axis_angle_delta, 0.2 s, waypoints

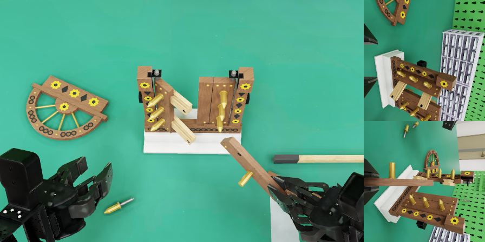R 415 -108 133, 63 68 -38, 75 -65 8, 12. L 436 205 160, 82 -38 -42, -31 -92 22, 46. Camera 140 55 832, 50 0 -86, 1 -100 0

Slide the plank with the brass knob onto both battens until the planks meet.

right position: 0.0 -2.8 0.7; rotation: 0.87 0.48 -0.14 0.4; gripper: 0.0
left position: 0.5 -1.0 -0.5; rotation: -0.87 0.05 0.49 6.2; gripper: 4.6
